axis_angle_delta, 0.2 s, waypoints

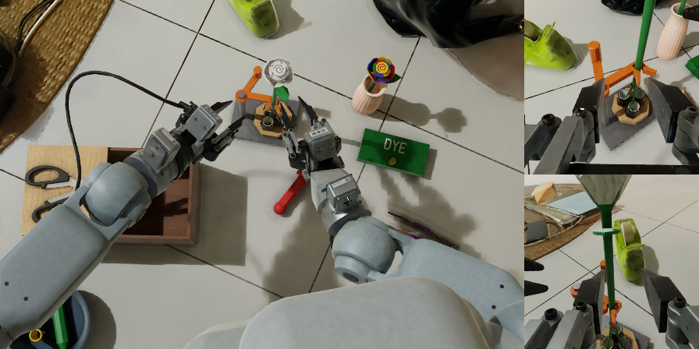R 425 -52 249, 92 20 -33, 20 -98 -2, 33. L 437 45 227, 48 -67 -56, -81 -58 0, 35. Camera 115 53 1435, 16 -3 -99, -17 -99 0

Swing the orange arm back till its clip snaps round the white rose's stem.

right position: -1.9 -3.5 1.2; rotation: -0.15 0.06 0.99 0.6; gripper: 3.3
left position: 0.0 0.3 0.4; rotation: -0.04 -0.44 0.89 0.4; gripper: 3.6
